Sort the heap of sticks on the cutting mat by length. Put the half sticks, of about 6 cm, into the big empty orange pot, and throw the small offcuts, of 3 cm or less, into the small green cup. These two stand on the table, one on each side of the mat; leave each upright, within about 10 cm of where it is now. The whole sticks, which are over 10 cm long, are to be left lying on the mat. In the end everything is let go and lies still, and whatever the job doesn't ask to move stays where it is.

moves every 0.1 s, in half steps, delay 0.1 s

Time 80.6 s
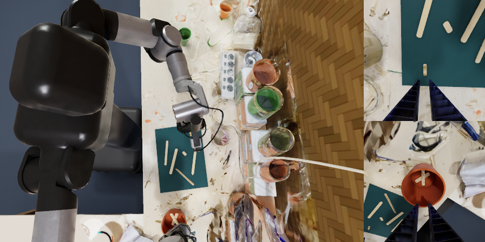C580 R485738190500600500418500442020e428643178 L504768289504599484402501481019e478691357

L500554492
L498538496
L498520500
L500510500
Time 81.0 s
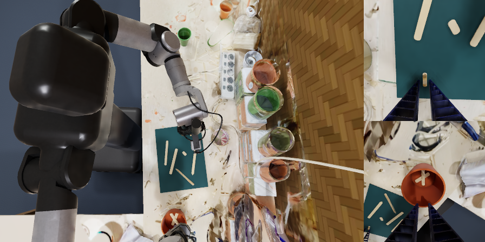C580 R485738190500600500418500442020e428643178 L504775289504599484402500481019e476693355

L498508498
L496506498498502500481
L498504498498502500481
L498502500500500500491
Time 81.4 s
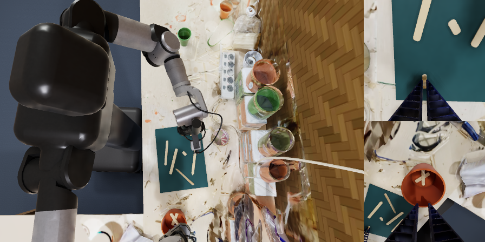C580 R485738190500600500418500442020e428643178 L504776288503598483402500482006e476693355

L498502502500500502494
L498494500500500500494e510488503
L498486500500500500494e512484505
L502470500
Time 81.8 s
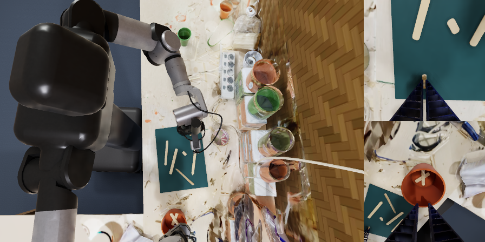C580 R485738190500600500418500442020e428643178 L504775288503599483402500482006e477691356

L500456500
L502452498
L502454496
L500474498
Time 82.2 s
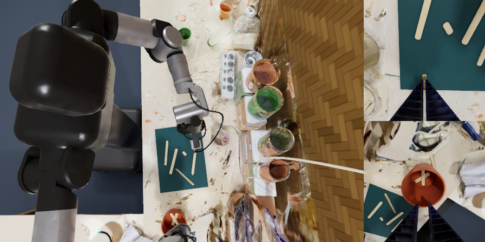C580 R485738190500600500418500442020e428643178 L504766289503599484402500482006e479689357

L500490498
hold
hold
L499492522500498502494
L496484544502496502494
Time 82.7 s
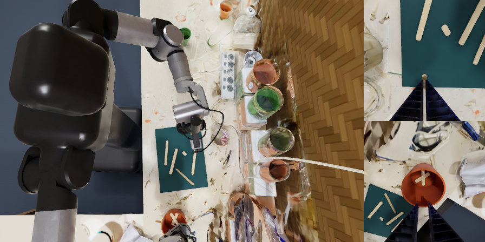C580 R485738190500600500418500442020e428643178 L504765290503599483402500482006e479687361

L496472584504494502494
L490464609502492502494
L492462627504490502494
L488464625504492502494
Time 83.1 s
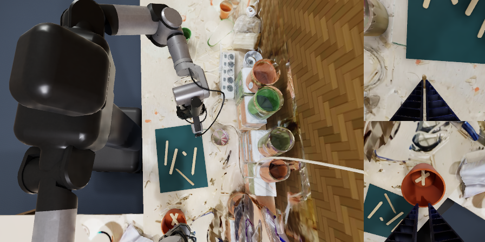C580 R485738190500600500418500442020e428643178 L503758311502599487403499475006e477684377

L491470629504492502494
L491474633504492502494
L491480633504490502494
L491482631504490502494e438466587
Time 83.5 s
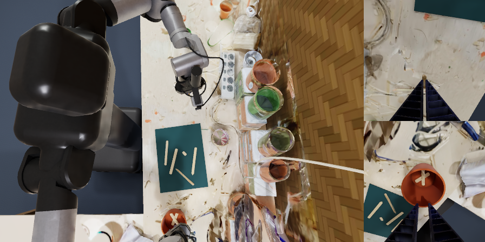C580 R485738190500600500418500442020e428643178 L501753339502600490405499469006e469676398

L489488633504490502494e434464579
L491492635504490502494
L491496637506490502494
L493496637506488502494
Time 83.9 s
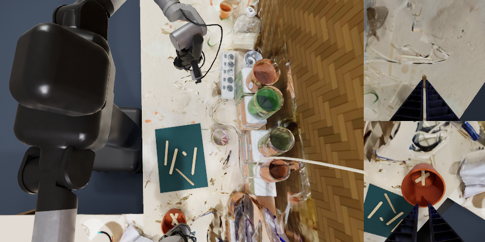C580 R485738190500600500418500442020e428643178 L499751367501600494407499463006e456667413

L491496637506488502494
L493496639506488500494
L493496637506488500494
L493496637506488502494
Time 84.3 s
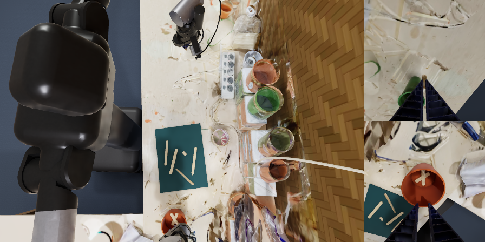C580 R485738190500600500418500442020e428643178 L497750395501600498410500456006e446656420

L495498604504490502494
L498498574504492500494
L500500534
L501500512
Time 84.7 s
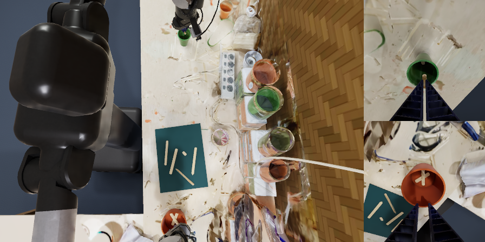C580 R485738190500600500418500442020e428643178 L496749410500600501412500452006e442651422

hold
hold
L502526502
L502552502
L496558498
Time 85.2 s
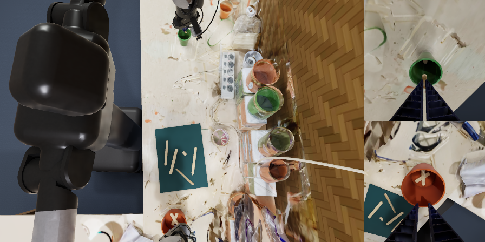C580 R485738190500600500418500442020e428643178 L497754411500600501412501452006e442653422

L498550500
L498528500500500500514
L498510500500500500514
L500500500500500500511
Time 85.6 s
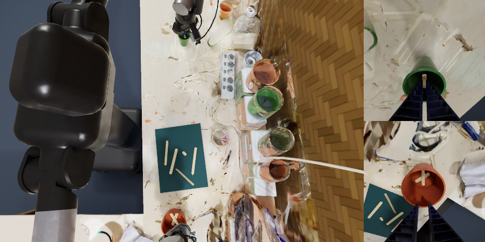C580 R485738190500600500418500442020e428643178 L496760411500600500412500452017e443658421

hold
hold
hold
hold
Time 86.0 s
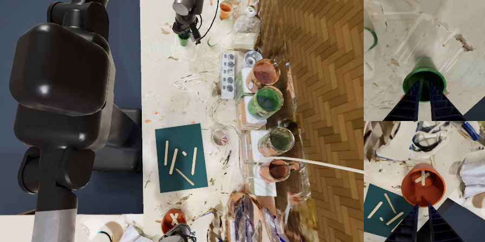C580 R485738190500600500418500442020e428643178 L496760411500600500412500452019e442656422

hold
L500476500
L500452500
L504438462498498496500
L502438420494496494500
L500462380492498492500
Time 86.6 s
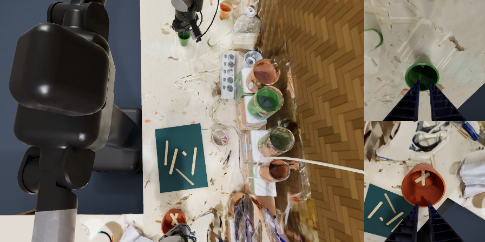C580 R485738190500600500418500442020e428643178 L496749403501600498414500449019e442653422

L499488366491496490500
L494500352488498493500
L493500356488498493500
L495502356490496491500
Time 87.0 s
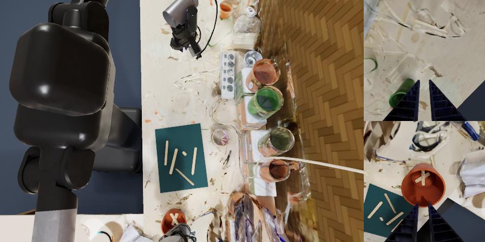C580 R485738190500600500418500442020e428643178 L496748376508599492417502445019e447659419

L495504356490496491500e542584466
L495508354488498493500e546592452
L497508354488496493500
L495512356488496493500
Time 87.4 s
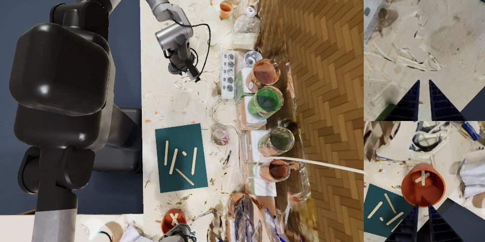C580 R485738190500600500418500442020e428643178 L495750347515598486420503440019e455675410

L493516356488496493500
L493520360490496493500
L493522360490496493500
L493526364490494495500
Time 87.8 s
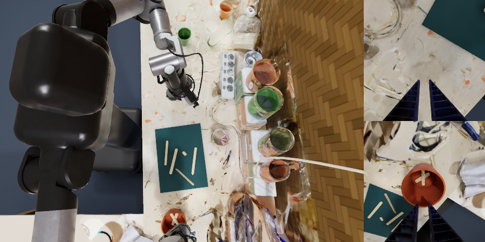C580 R485738190500600500418500442020e428643178 L495753318521595479423503437019e464689393

L493530364490494495500
L495532366490494495500
L493532366490494495500
L495532368490494493500
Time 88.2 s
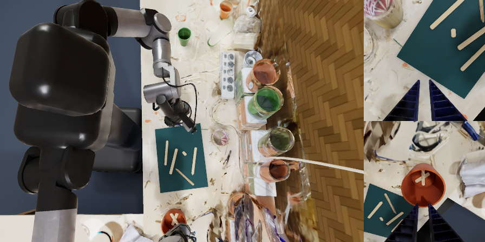C580 R485738190500600500418500442020e428643178 L494759290527592472426501433019e467699371

L495534368490496495500
L495528402492496496500
L499518434496496496500
L500510468
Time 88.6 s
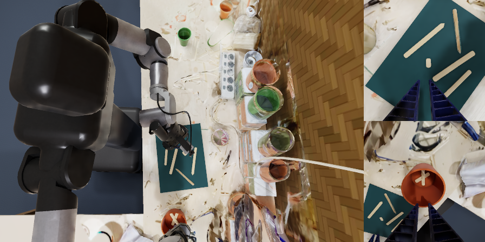C580 R485738190500600500418500442020e428643178 L493765269531589468428500430019e466703356

L499502488
hold
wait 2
L509516490
L517532481
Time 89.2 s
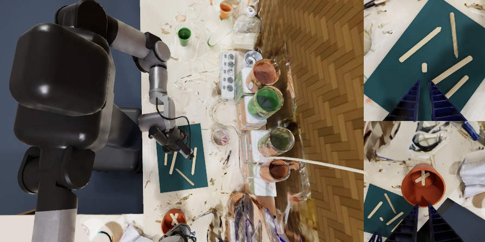C580 R485738190500600500418500442020e428643178 L494766267532589468428500430019e465704352

L519548479
L519554481
L510538491e509490488
L502520500e516486497
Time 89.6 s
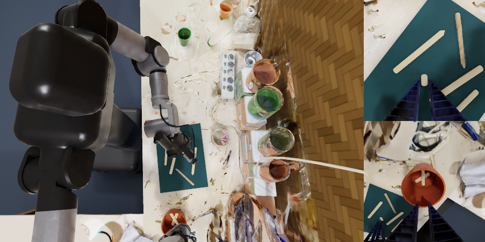C580 R485738190500600500418500442020e428643178 L497775263531589467429499430019e465704348

L504508502
L502508502
L500504500500500500481
L498502500500500500481
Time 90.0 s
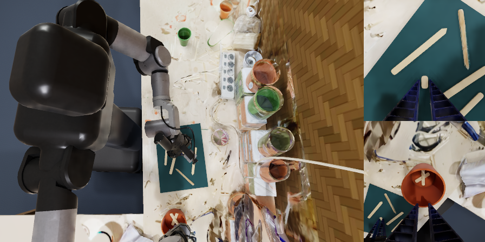C580 R485738190500600500418500442020e428643178 L497776263532589467428500430010e467702348

L498502500500500500490e514488501
L498502500500500500490e516484501
L500496502500502500490
L500490502
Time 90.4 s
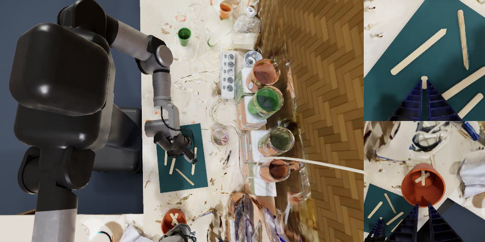C580 R485738190500600500418500442020e428643178 L497776263531589467428500430010e469700348

L500470500
L500454498
L502450496
L500456498e524474501
